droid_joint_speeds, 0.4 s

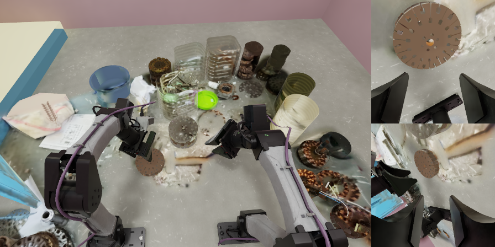R joints 2 65 57 -49 -27 49, 255 -122 200, 48 47 -74, -44 -60 -67, 38. L joints -8 97 72 -59 20 16, 279 145 96, 5 -35 -93, -42 -86 30, 76. Camera -85 -5 837, 57 -3 -82, -6 -100 0

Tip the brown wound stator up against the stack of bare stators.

[0.68, -0.23, -0.48, 0.70, 0.57, 0.63, 0.34, 0.36, -0.37, -0.44, 0.31, 0.60, 0.41, 0.07]
